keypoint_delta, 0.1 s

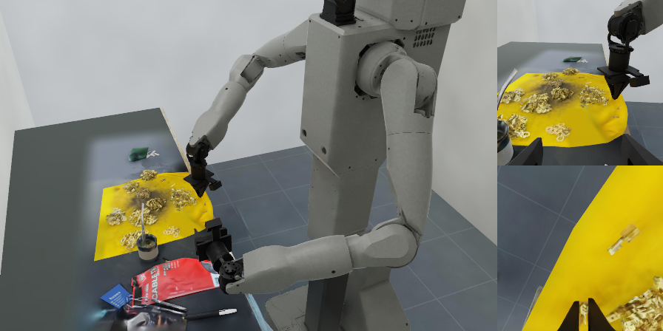R -192 1126 1442, 0 100 0, -66 0 -75, 6. L -133 949 1044, -41 0 91, 91 -1 41, 53. Base. Camera 1138, 0 57 83, 100 0 0

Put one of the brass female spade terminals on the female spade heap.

R494481503500499491506499502 L500500500496500498504500502 B500500500
